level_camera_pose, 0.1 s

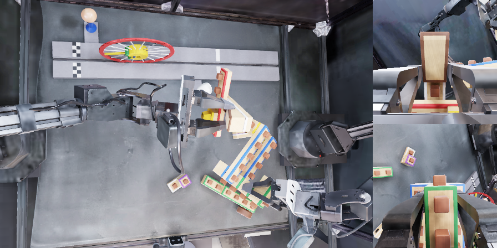R 317 588 -109, -66 75 1, -69 -61 39, 31. L 238 530 59, 97 -23 -10, 3 50 -86, 31. Camera 870, 27 96 7, 96 -27 0
R579647223434575501431439539031 L559632265597477490503550414031

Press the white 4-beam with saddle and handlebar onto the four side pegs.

R581643234434574512443440556000 L559632265597477490503550414000
